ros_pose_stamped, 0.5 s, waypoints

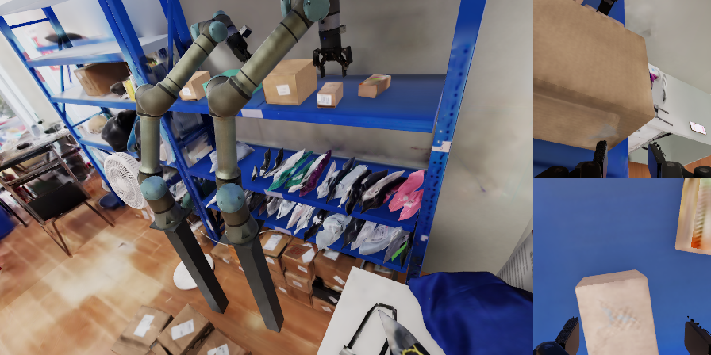R 397 -571 105, -1 -5 -100, -30 -95 5, 88. L 444 -212 153, -48 -63 -61, -85 16 50, 37. Camera -687 -790 470, 70 40 -59, 36 -91 -19
right_pose: {position: {x: 0.3966, y: -0.5714, z: 0.1048}, orientation: {x: 0.988, y: -0.150, z: -0.003, w: 0.024}}
right_gripper: {position: 0.0876}
left_pose: {position: {x: 0.4444, y: -0.2121, z: 0.1526}, orientation: {x: 0.647, y: -0.623, z: 0.052, w: 0.436}}
left_gripper: {position: 0.0374}

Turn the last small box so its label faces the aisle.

right_pose: {position: {x: 0.4527, y: -0.7018, z: 0.0749}, orientation: {x: 0.975, y: -0.206, z: 0.086, w: 0.020}}
left_pose: {position: {x: 0.4446, y: -0.2121, z: 0.1526}, orientation: {x: 0.647, y: -0.623, z: 0.052, w: 0.436}}
left_gripper: {position: 0.0373}
